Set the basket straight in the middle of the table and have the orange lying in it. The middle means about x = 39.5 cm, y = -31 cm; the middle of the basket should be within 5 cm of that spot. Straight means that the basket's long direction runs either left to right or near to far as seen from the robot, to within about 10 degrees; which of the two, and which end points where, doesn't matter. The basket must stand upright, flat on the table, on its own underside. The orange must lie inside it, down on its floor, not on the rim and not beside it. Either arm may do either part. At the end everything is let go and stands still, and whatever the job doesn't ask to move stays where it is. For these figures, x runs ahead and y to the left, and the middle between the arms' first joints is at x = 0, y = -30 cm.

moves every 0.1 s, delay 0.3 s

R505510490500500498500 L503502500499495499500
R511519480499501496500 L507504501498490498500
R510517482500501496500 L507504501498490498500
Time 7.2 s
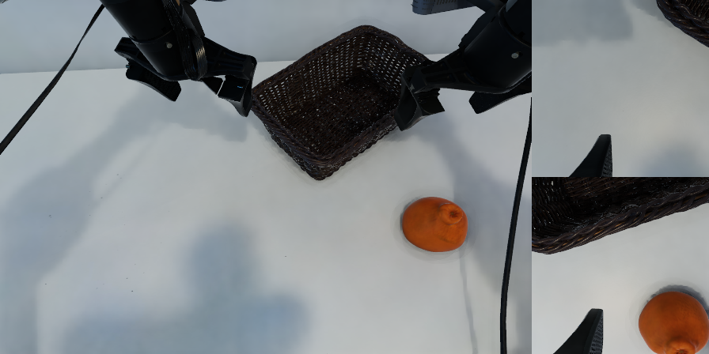C560 R552582318484598513594511531100 L484584326520597515592487463100

R511516483502501496500 L509505502498489498491
R513518481503500495500 L511505503498487497491
R515523476503500494500 L513505504498485496495
R511515485503500496500 L511501504500489497500
R511515485503501496500 L513501504500487497494
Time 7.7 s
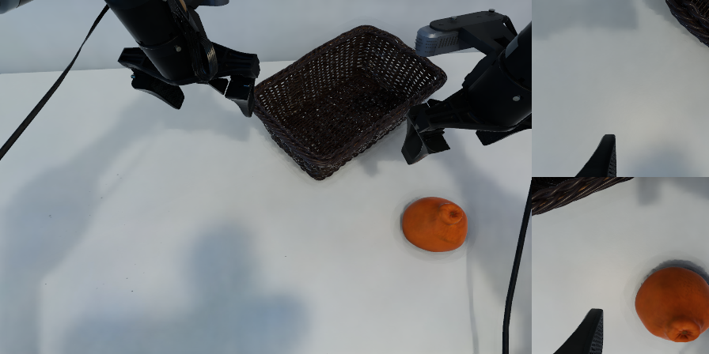C560 R555589310488599509595509530100 L485586325519597513596485475093

R512518482503501495500 L515502505499483496494
R510515485503500496500 L514502505499486496500
R506507494503500497500 L515503506499484495494
R502499502503500499500 L517503506499481495494
R500497505503500500500 L519504506498477494492
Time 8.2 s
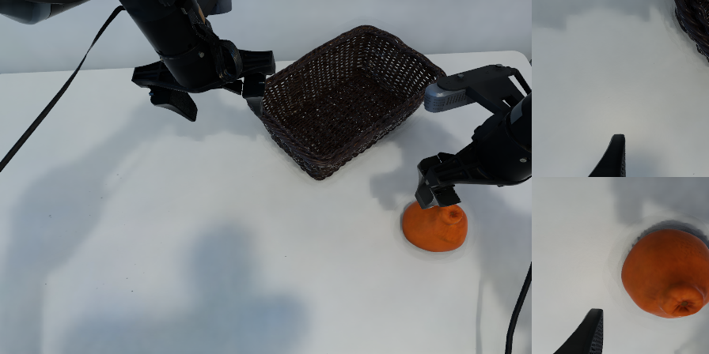C560 R561599300495600508596502529100 L489589326519597512598482495085

R500497504503499500500 L520505506497476494494
R500497504503499500500 L520505506497476494492
R500497504 L520505506498477495494
R500497503 L515502505499484496500
R500498502 L514500505500486496494
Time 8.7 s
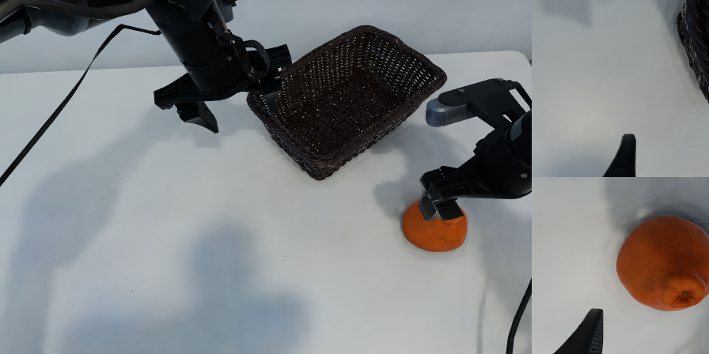C560 R562600298497600509596501529100 L494593327519597512595478524073

L512500505500487496494
L513500505500487496500
L512500505500489497500
L511500505500490497500
L511499505500490496500
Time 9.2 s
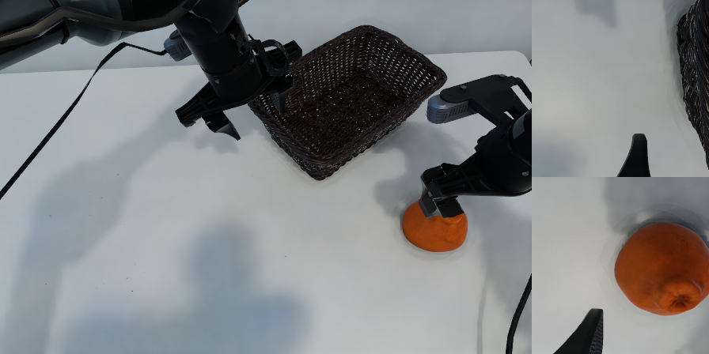C560 R562599299497599511595500530100 L498596327519597513585477547064

L512500504500489496500
L510498504501493497500
L508497503501496498500
L506496503
L505495503
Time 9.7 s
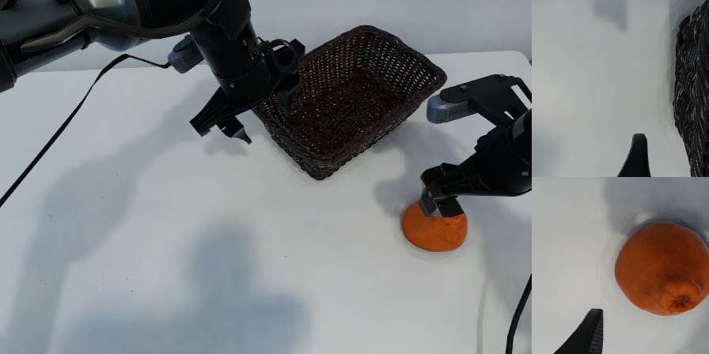C560 R562599299497599511595500530100 L501597328520597513577476560063

L505496503
L504496502
L503497502
L502498501
L501498501
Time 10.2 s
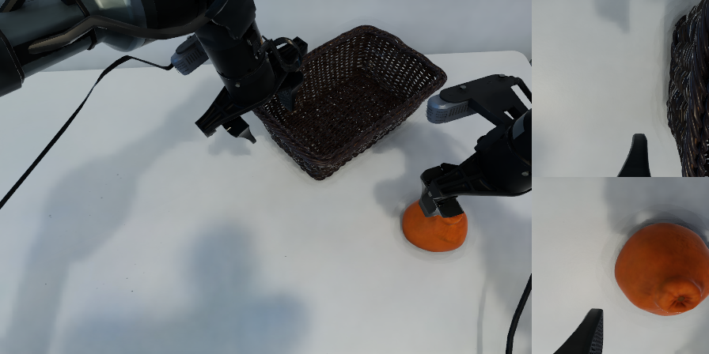C560 R562599299497599511595500530100 L502597329520597514575476561063

hold
hold
R500510501 L504508502
R501520502 L507516504
R501532502 L509522505
R501540501 L509525505
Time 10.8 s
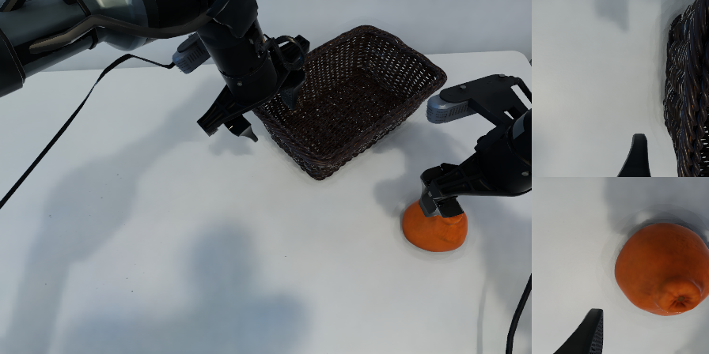C560 R562599299497599511595500530100 L502597329520597515575475561063

R501540501 L508526504
R501536502 L508525504501500499500
R501531502 L506524503
R500527502 L505524502
R501521500 L503521500
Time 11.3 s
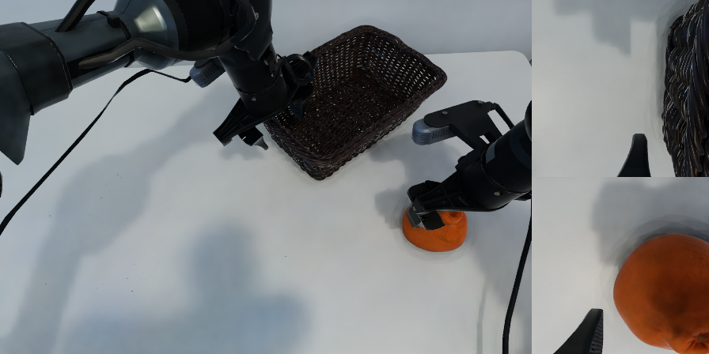C560 R561611300497599512595500530100 L506605331521597516575474561063

R501516499 L501517499
R501511498 L500512498
R501509498 L499509498
R502507497 L499506497
R502506497 L499505497
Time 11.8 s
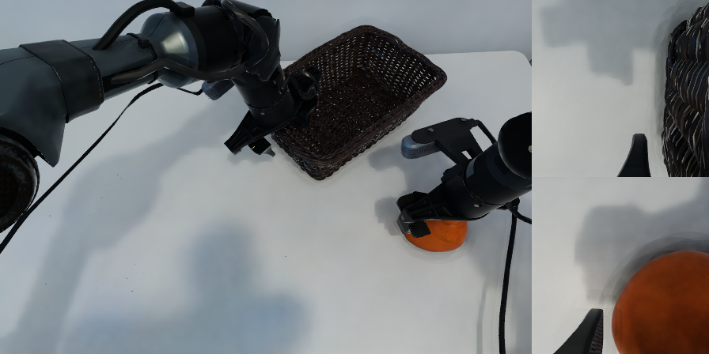C560 R561619301496599513595500530100 L508612333522596517575472560063

R502505497498500500460 L498504497498501501460
R502505496498500500460 L499504497498501501460
R502504496498500500460 L499503497499500501460
R502504496498501500460 L498502498499500501472
R502504497498501500460 L499501498499500501486
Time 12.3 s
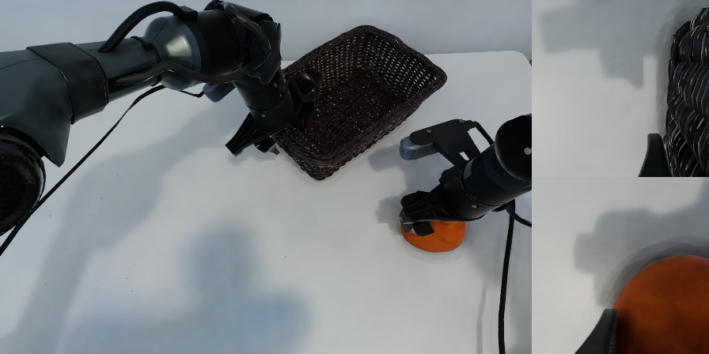C560 R561620302496599513595500530081 L508613333522596517575473561038

R501503497498501500460 L499500498499500500488
R501503497 L499500498499500500488
R501502497 L499501498499500500488
R501493497 L499494499
R501483497 L499488499
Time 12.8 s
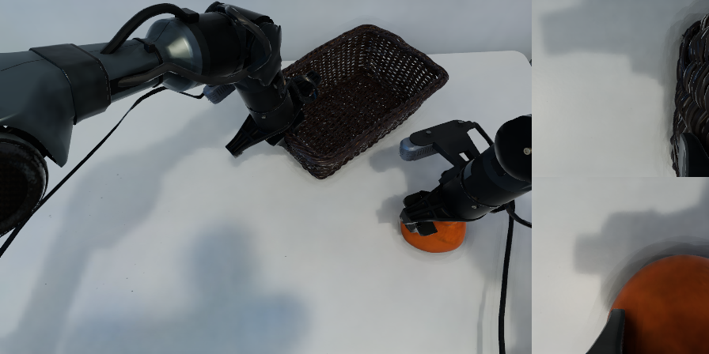C560 R561621302496599512595500531077 L508614333521596516575473561013

R500474498 L499481500
R499465501 L500474500
R498471506 L500477501
R497480507503500500490 L501480503
R498488507503500500490 L503484505503500498490
R497490507503500501490 L504485506504500498490
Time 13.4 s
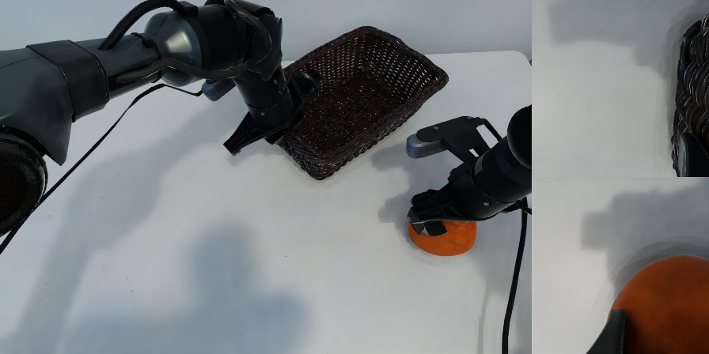C560 R562616299497600509595500530077 L507612331519597513576477561013

R497490508504500501490 L504485506504500498490
R497490508504500501490 L504485506504500497490
R497491506503500500490 L504486506504500497490
R498495504 L504488506504500497490
R500498502 L504490506503499498490
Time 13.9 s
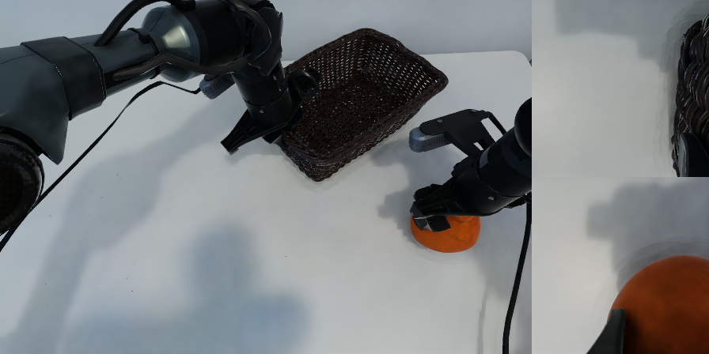C560 R562613300497600509595500530077 L507611331518598512576478561013

L503493505502499498490
L502497503
hold
hold
hold
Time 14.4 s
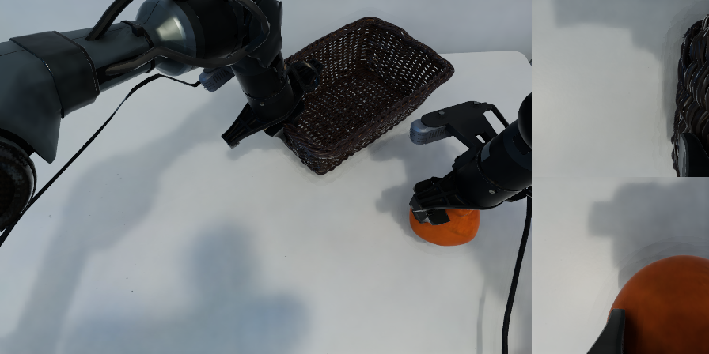C560 R562612301497599511596500529077 L508608332520597514576475561013

L490501501500505500490
L480501501500510501490
L467501501500517501490
L459502502499520501490
L456503501499522501490
L456503500499523500490
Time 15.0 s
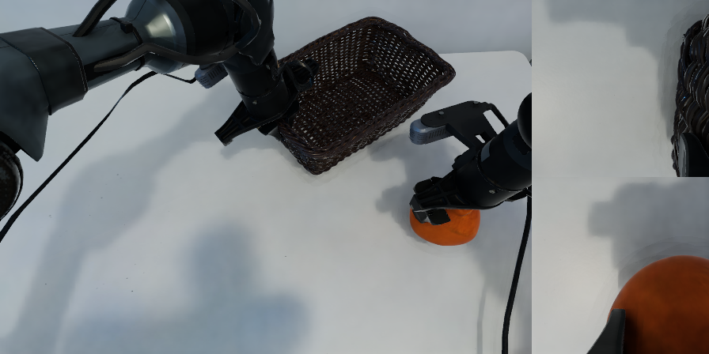C560 R562612301497599511596500530077 L504607332521597514579475555013

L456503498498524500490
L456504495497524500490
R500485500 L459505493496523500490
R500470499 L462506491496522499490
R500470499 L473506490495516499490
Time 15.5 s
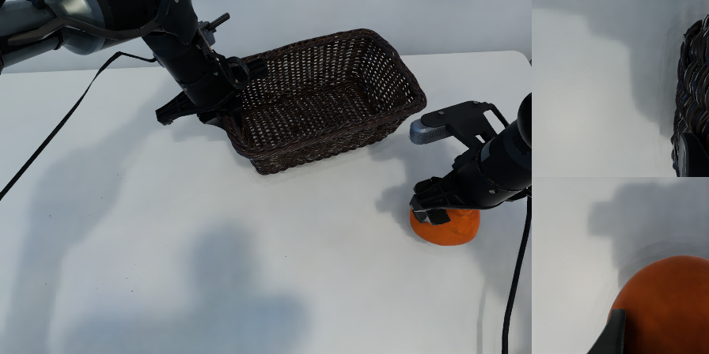C560 R562612301497599511596500530077 L486607335524597509592474530013

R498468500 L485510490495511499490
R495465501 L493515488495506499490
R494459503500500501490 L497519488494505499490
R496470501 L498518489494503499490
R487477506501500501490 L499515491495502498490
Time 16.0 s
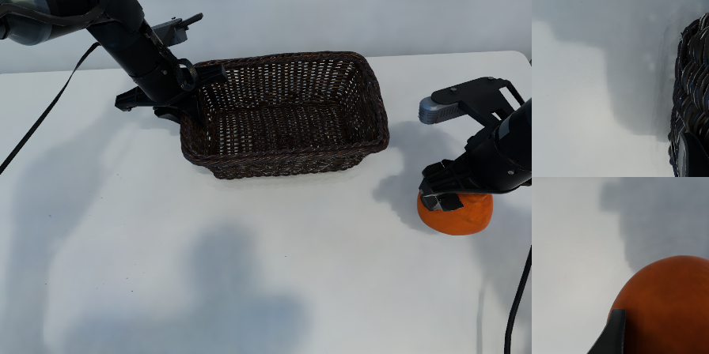C560 R561601302497599512595500530076 L474607336526596504596474508013

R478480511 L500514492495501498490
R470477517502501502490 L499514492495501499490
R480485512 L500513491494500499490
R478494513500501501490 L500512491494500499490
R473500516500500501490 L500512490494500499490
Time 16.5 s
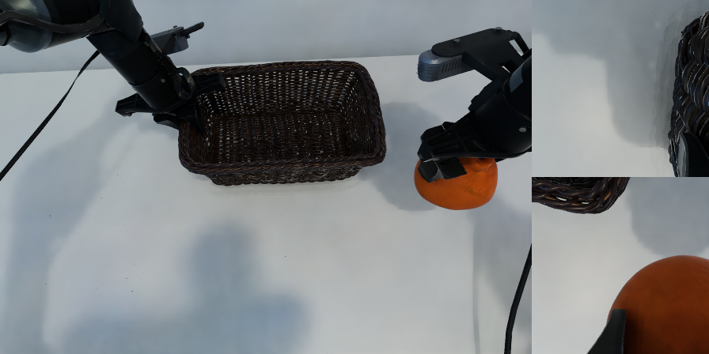C560 R555588305495599514595500531076 L473610335527596503596473504013

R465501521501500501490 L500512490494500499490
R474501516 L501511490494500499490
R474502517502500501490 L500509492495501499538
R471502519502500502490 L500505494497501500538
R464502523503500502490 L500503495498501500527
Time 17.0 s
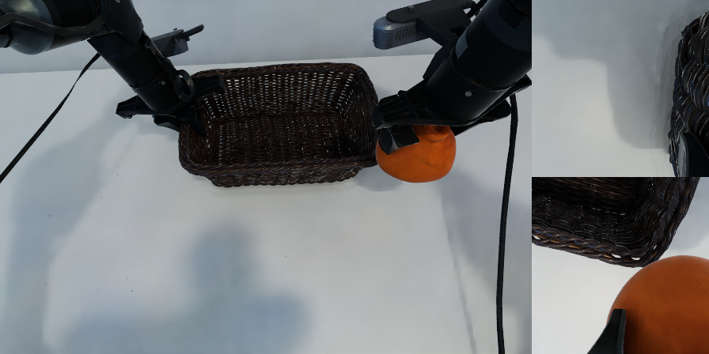C560 R544585312493599515595502531076 L473611335527596502596473505013

R473502518502501502490 L498504496498501501507
R473502518503501502490 L497504496
R470502521503500502490 L498503497
R464501524503500502490 L498503497
R472501518 L498503498
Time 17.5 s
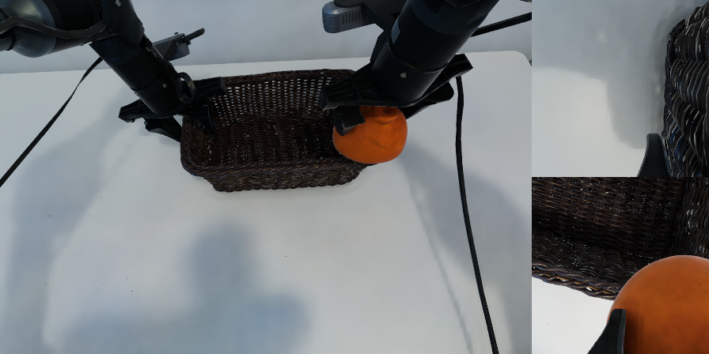C560 R532585319492598518595503531076 L474612334529596501595471506049

R474506516 L496495498
R472511518501500501490 L494487499501500501500
R468514521 L493480500
R472524517499500499490 L492469502504499499500
R479533513498501498490 L490462503505499499500
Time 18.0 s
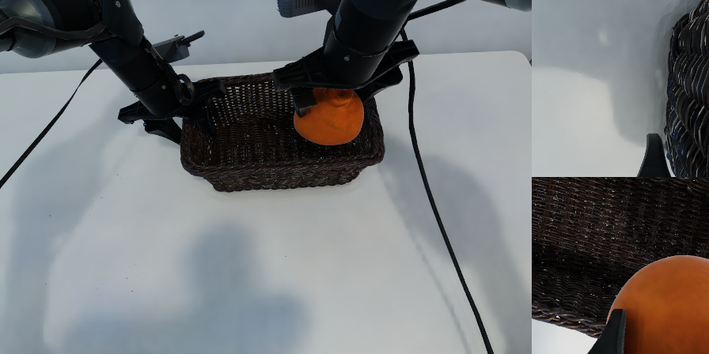C560 R519586327489597521595504531076 L473612333529596499596471506049

R486536509497501497490 L490461505505499498500
R492538506496501497490 L493464505506499498500
R495536505497500497490 L495469504506499498500
R497532505497500498490 L497473504507499498500
R497524505 L498478504506500499500
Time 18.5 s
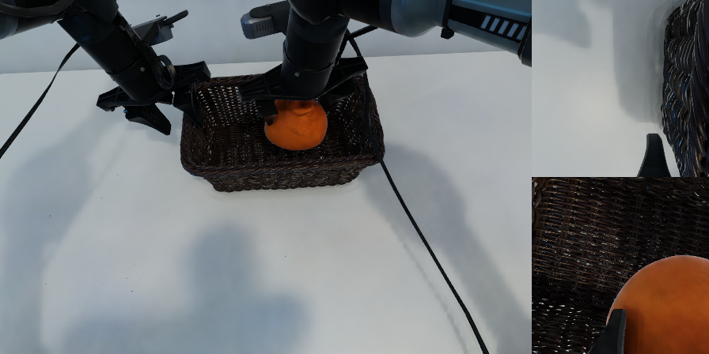C560 R510598332492598518595502530076 L469602332529596501595471506049

R497519504499500500490 L500484503504500499500
R497516504 L501489503503500499500
R498515504500500500490 L501491503
R498513504 L501491504503500499500
R498512503500500500490 L501491504503500499500
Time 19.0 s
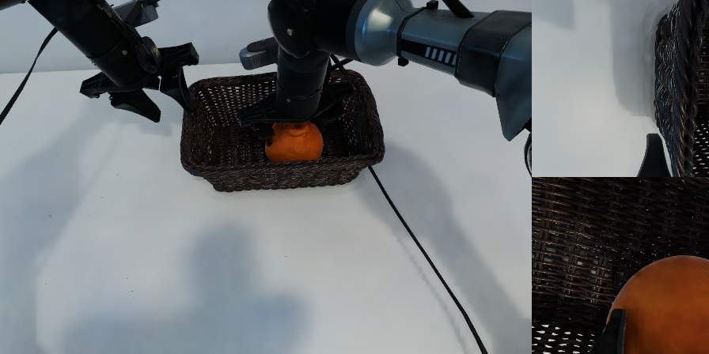C560 R510610332497599512595499530076 L468596333530595505595469505049

R498511503 L501491504503500499500
R498510503500500500490 L501492503
R498509504 L501494503
R498508503 L501497502
R499506503
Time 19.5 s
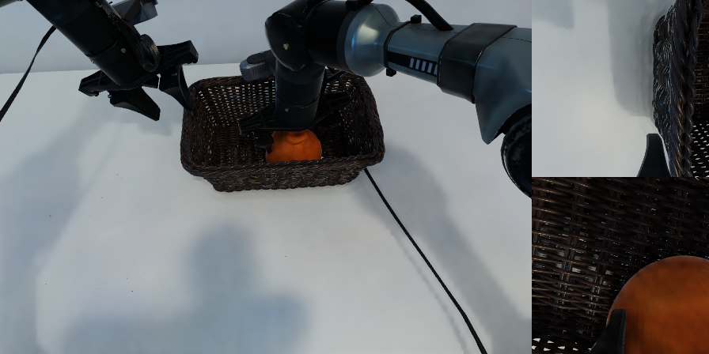C560 R509614332498599511595499531076 L468595333531595506595469505049

R499505503
R499505503
R499505502
R499505502
R499505502
R500505502
R500505501
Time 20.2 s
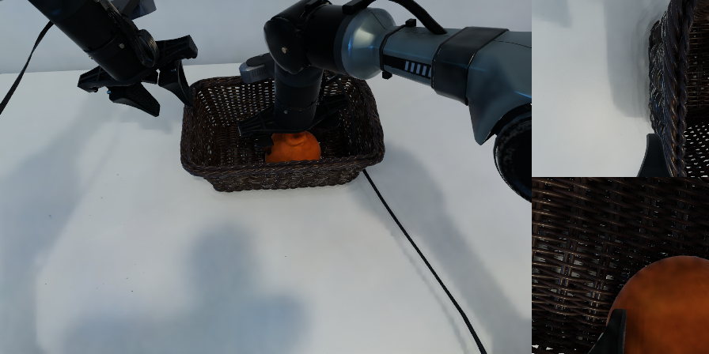C560 R509616333498599511595499531076 L468594334531595507595469504049

R501504500
R501504500
R501503500
R501503499
R501502499
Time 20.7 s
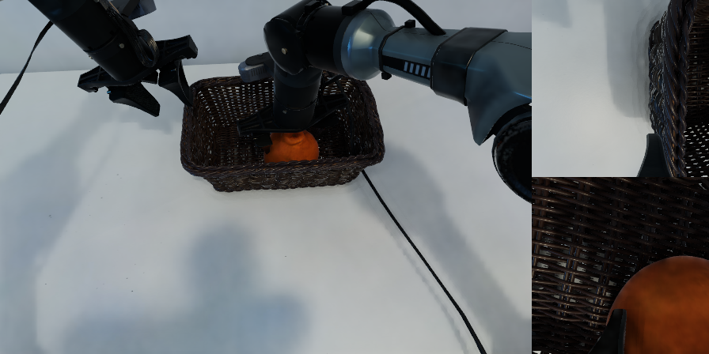C560 R509616333497599512595499531076 L468594334531595507595469504049

R501502499
R501502499
R501502499
R501502499
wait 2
R501501499499500499525
R501501499499500499525
R501501499499500499520
R500496500
R499492501
R499492501
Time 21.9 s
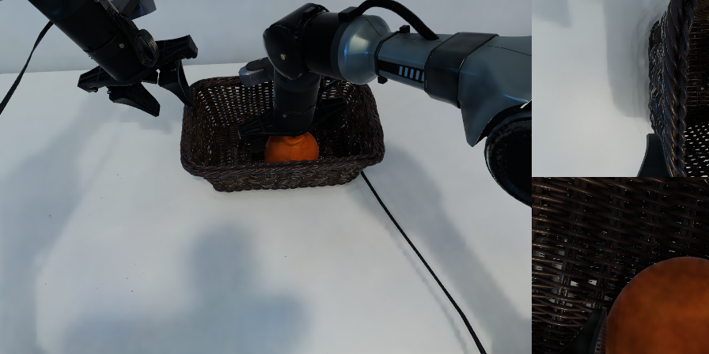C560 R509618333498599511595498531097 L468594334531595507595469504049

R499492502
R499478500
R500465498
R500451498503500503500
R500443497505500504500
R503440493506500505500
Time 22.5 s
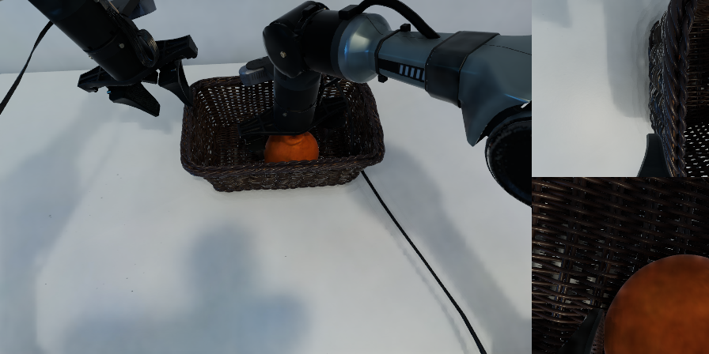C560 R509616333498599511595498531099 L468594334531595507595469504049

R506440489507499506500
R509449483506499505500
R512461479504499504500
R508481484
R503494490
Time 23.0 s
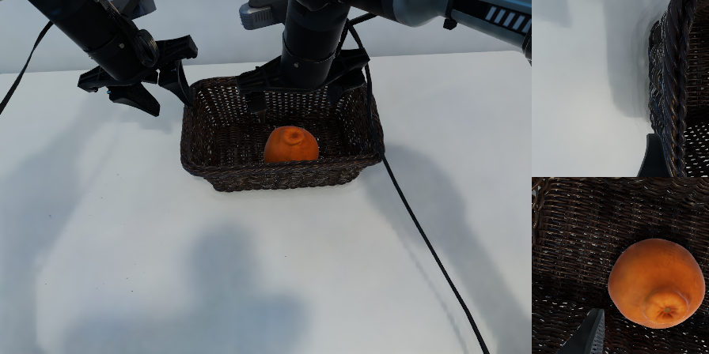C560 R510591332491598520595502530099 L468594334531595507595469504049

R500502495
R499505496
R499504496
R499504496
R499503497
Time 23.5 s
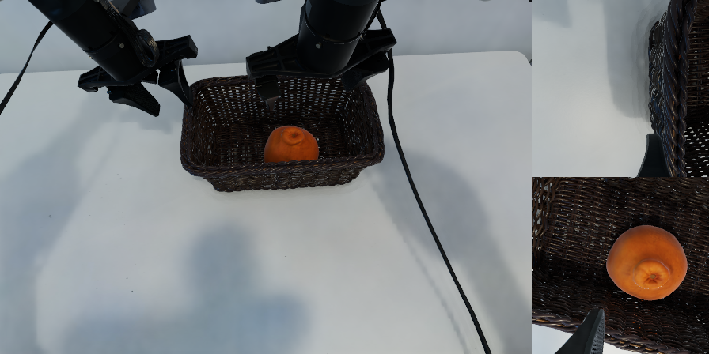C560 R513583328489597523595504530099 L468594334531595507595469504049

R498501498
hold
hold
hold
hold
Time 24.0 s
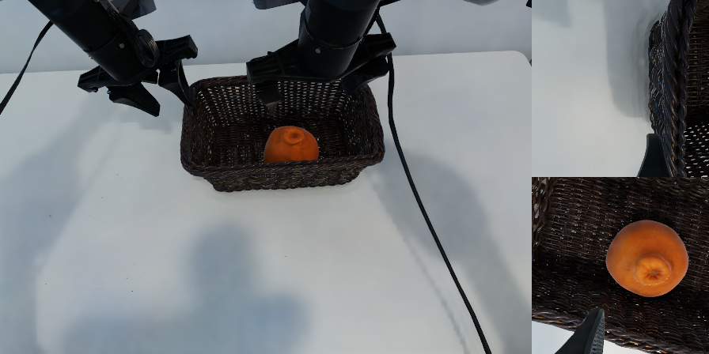C560 R514584327490597522595503530099 L468594334531595507595469504049

hold
hold
hold
hold
hold
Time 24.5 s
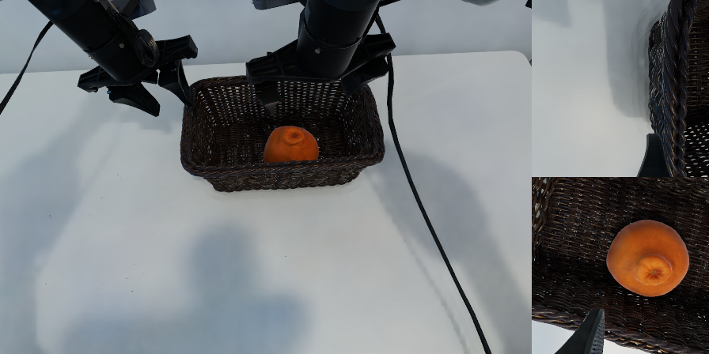C560 R513584327490597522595503531099 L468594334531595507595469504049

hold
hold
hold
hold
hold
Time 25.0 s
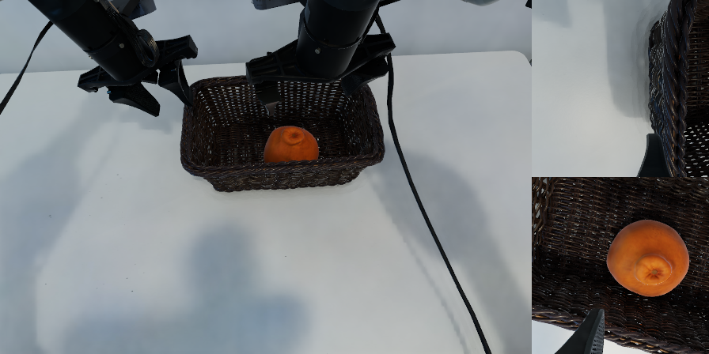C560 R513584327490597522595503531099 L468594334531595507595469504049

done
